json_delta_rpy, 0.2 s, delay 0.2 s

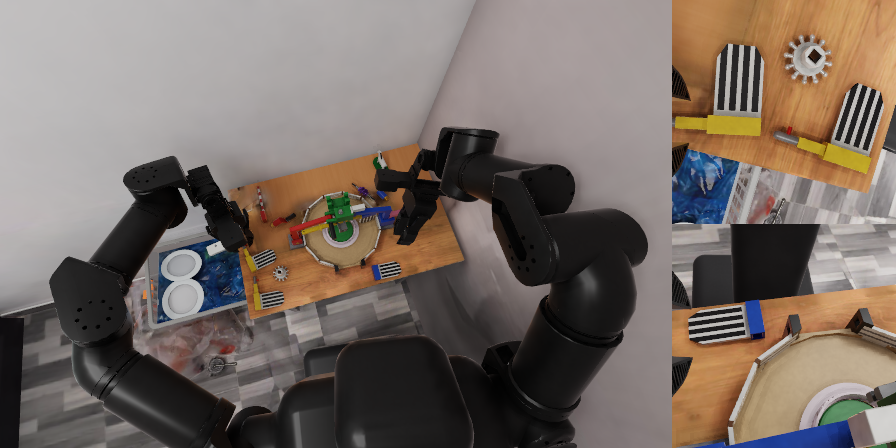R 363 -141 113, -44 30 -85, 88 -4 -47, 31. L 419 285 74, -28 -2 -96, -36 93 9, 27. Camera 163 52 908, 31 -4 -95, -15 -99 -1

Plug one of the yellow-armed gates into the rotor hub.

{"left": {"position": {"x": 1.8, "y": 0.7, "z": -0.9}, "rotation": {"roll": 0.0, "pitch": -0.1, "yaw": -0.7}, "grip": 0.30}}
